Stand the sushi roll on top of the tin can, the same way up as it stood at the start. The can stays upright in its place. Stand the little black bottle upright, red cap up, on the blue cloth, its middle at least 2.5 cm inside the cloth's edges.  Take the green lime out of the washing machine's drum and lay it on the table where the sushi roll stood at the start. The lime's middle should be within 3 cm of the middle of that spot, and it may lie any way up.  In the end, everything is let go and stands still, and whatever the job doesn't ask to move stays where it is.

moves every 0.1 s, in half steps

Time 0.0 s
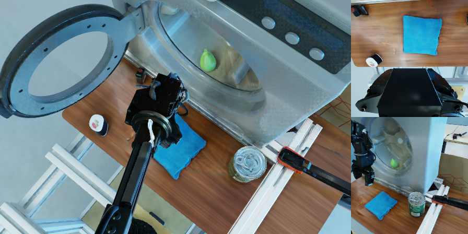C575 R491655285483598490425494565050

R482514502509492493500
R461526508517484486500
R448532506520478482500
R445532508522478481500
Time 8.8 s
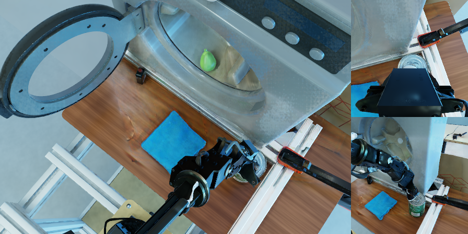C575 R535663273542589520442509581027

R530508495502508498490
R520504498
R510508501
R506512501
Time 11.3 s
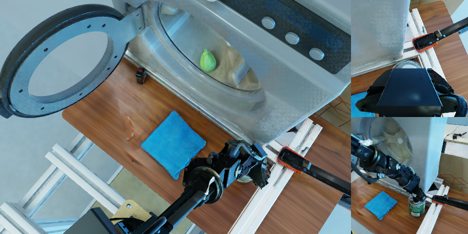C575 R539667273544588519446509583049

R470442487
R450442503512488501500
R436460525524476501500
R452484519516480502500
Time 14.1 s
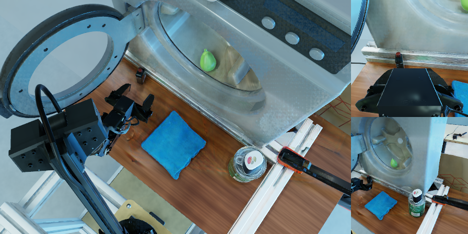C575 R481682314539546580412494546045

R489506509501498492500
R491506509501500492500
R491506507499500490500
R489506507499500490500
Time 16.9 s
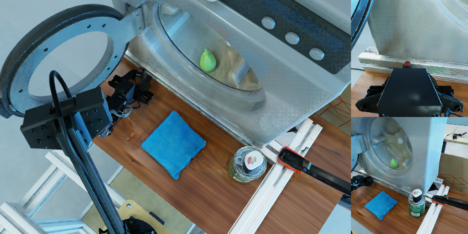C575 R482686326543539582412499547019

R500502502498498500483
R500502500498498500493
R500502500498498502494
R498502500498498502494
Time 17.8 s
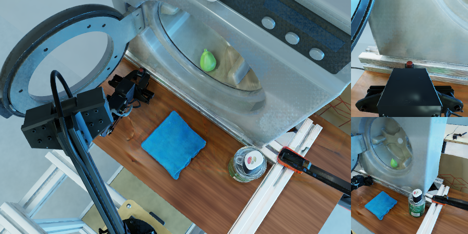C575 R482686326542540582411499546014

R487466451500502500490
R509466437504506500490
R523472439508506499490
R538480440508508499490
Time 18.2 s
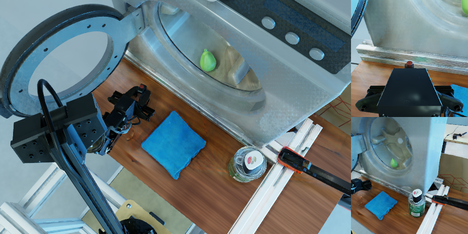C575 R484683313544542580412502547014

R540478439506510499490
R538474440504512502490
R538472440506512501490
R540476439508512501490
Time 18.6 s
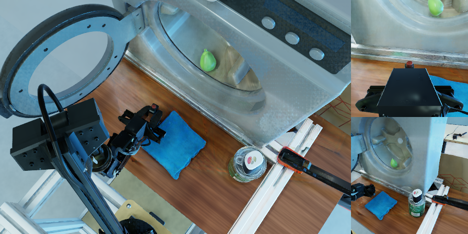C575 R491680301548542577415502552014

R542482439506512501490
R540484445504512502490
R526488465504508502490
R519498474506506501490
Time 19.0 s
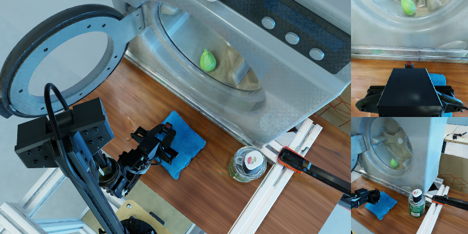C575 R497679292553542574419500558014

R515504476506504501490
R517510472502504498490
R515506476
R510502485
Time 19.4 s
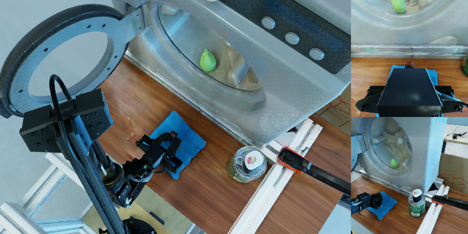C575 R500681287555542573420501560014

R506506495
R502510500
R502512500
R500510502
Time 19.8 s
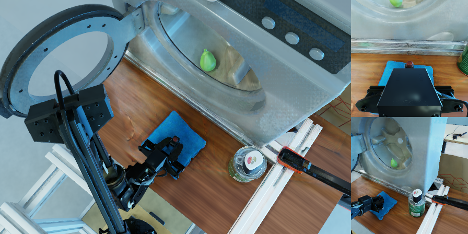C575 R501683285555543572420503560014

R498510504
R498508504506502501490
R498502504
R498500504
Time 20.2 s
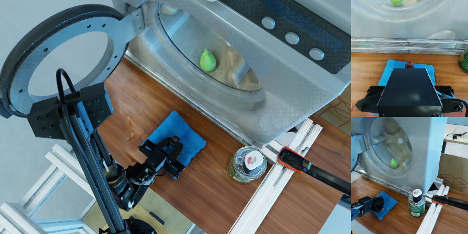C575 R501684286555542572420502560014

R498498504
hold
hold
hold
hold
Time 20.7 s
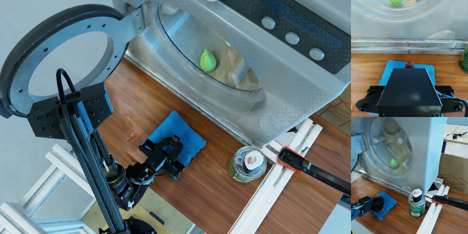C575 R501684286556541572420501561014

hold
hold
hold
R500500500500500500529
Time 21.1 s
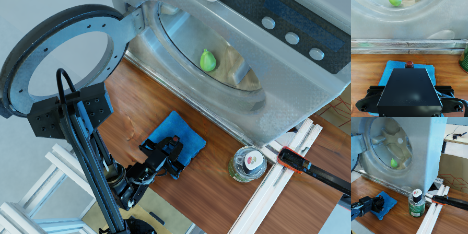C575 R501684286556541572421500561017

R500500500500500500529
R500500500500500500521
hold
hold
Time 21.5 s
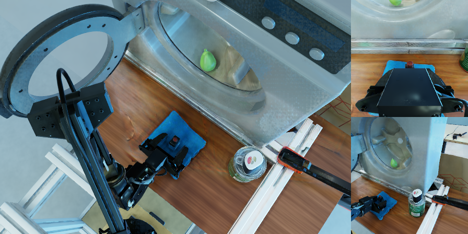C575 R501684286556541572421500561041

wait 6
R500470500
R500440502
R501428510498494500500
R504434516496490502500
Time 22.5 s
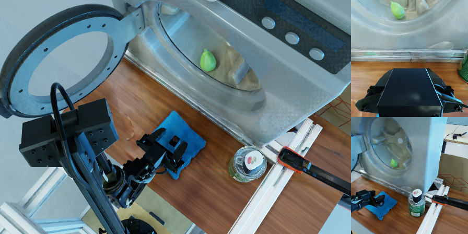C575 R500676288554543573419500559041

R511448531490480501500
R519454544488472499500
R527456545488474497505
R529456547487476495505
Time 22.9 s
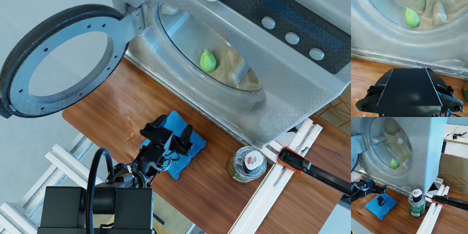C575 R502669294538555575409506542044

R527456543483476494506
R527456541481476494500
R527456541479476494500
R529456541475476493500
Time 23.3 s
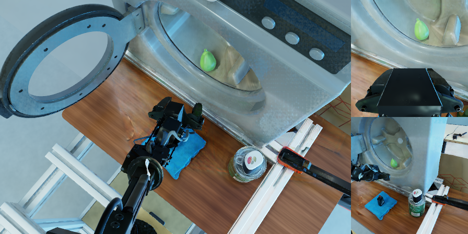C575 R505664302525568569404510525049

R527458541475476491500
R525458544475476491500
R523466544473476491500
R521472544475478495500
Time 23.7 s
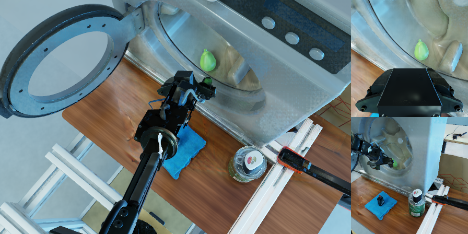C575 R509656311517578560402516508049

R515488527483484494500
R517494522483486494500
R514498519479486492500
R517498522481486490500
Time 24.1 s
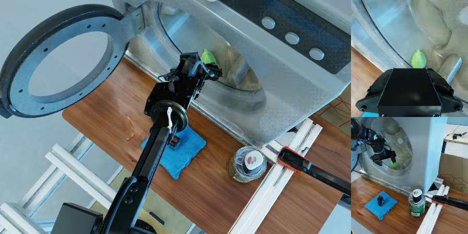C575 R511654316515585551402519498049

R512500515487490493500
R507502511487490495500
R509502509487492493500
R509502513487490493500
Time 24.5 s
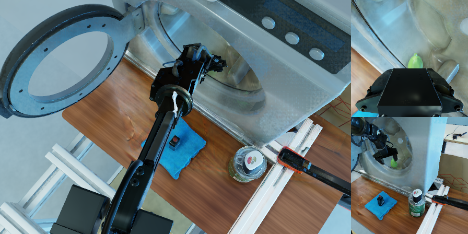C575 R513654318515588544402521493049

R507502513487490493500
R507504513487492493500
R507504507489494495500
R502502504494494497500
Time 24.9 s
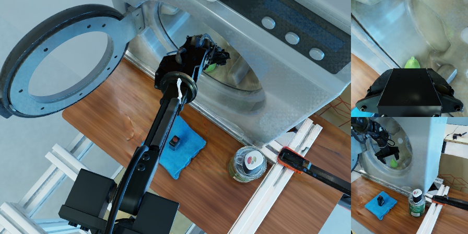C575 R515655320516591539403522489049

R502500500498494496500
R502500500498496496500
hold
R509514505498496496500
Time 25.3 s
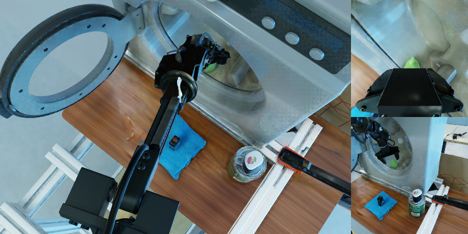C575 R515655320516591538403522489049

R513522513
R515526512
R513520513
R511510509
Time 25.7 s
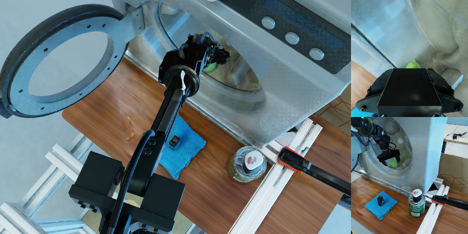C575 R515660322515592536403521488049

R509508509502496498495
R509510509502496498495
R511512509
R511510509
